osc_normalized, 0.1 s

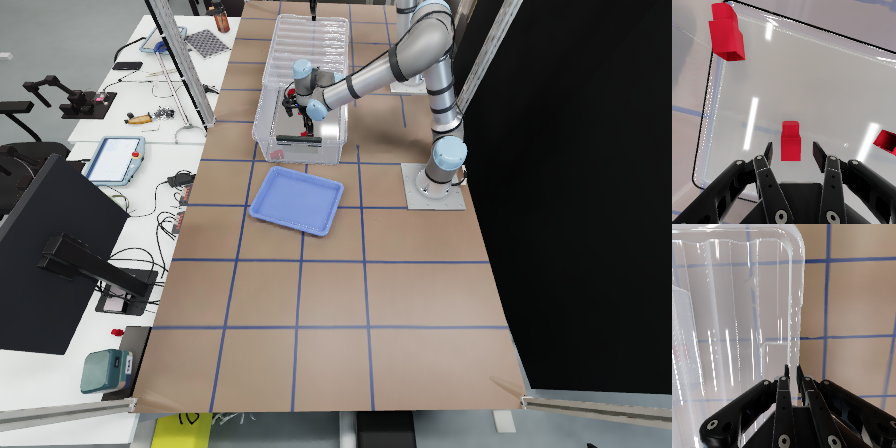R 541 -597 197, 0 0 -100, -4 -100 0, 14. L 552 89 43, 0 0 -100, 25 -97 0, 64. Camera 462 1116 1013, -4 -48 -88, -100 1 4

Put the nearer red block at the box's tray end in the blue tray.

[0.000, 0.000, 0.000, 0.000, 0.000, 0.000, 1.00, 0.000, -0.002, -0.006, 0.000, 0.000, 0.000, -0.47]
